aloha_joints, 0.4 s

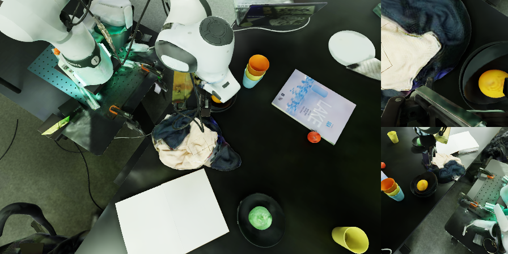R joints 8 9 3 -144 -2 154 -17, 453 99 157, 1 2 -100, -49 87 2, 89. Camera 577 -191 835, -16 25 -95, 84 54 0
[0.144, 0.163, 0.060, -2.521, -0.031, 2.694, -0.302, 1.00]

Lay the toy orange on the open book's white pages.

[0.269, 0.253, 0.124, -2.383, -0.121, 2.626, -0.222, 1.00]
